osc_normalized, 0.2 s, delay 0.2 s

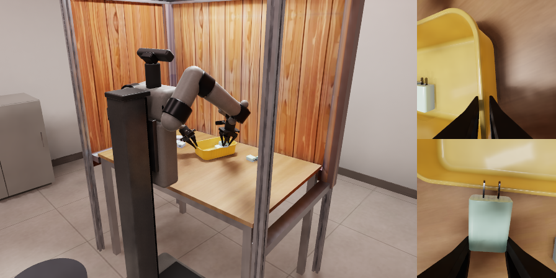R 479 6 108, -6 18 -98, 96 -27 -11, 34. L 430 187 61, 23 -56 -80, -79 36 -49, 10. Camera -803 -944 719, 72 60 -34, 64 -77 0

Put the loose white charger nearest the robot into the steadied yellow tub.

[-0.013, 0.142, 0.004, 0.014, 0.017, -0.006, 1.00, 0.000, 0.000, 0.000, 0.000, 0.000, 0.000, 0.87]
